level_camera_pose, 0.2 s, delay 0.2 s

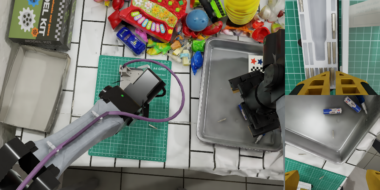R 238 670 118, 0 100 -1, 34 -1 -94, 78. L -34 811 153, 1 97 24, 100 1 -7, 2. Camera 849, 0 98 22, 100 0 0
R560667280500600499534499406078 L492703288501597524600501493002

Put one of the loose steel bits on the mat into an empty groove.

R559667280499600499534499406078 L492699290501595531600501493000
